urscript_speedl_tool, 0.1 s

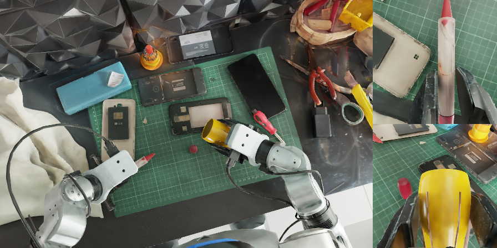R 64 767 112, -78 47 40, 42 -8 90, 44. L -132 782 28, 42 87 27, 55 0 -84, 15. Camera 822, 0 99 17, 100 0 0

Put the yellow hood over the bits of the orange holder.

speedl(in_tool([0.002, -0.001, -0.005, 0.00, 0.00, 0.00]), a=5) # right
rq_move(139) # right
speedl(in_tool([0.000, 0.000, 0.000, 0.00, 0.00, 0.00]), a=5) # left
rq_move(255) # left
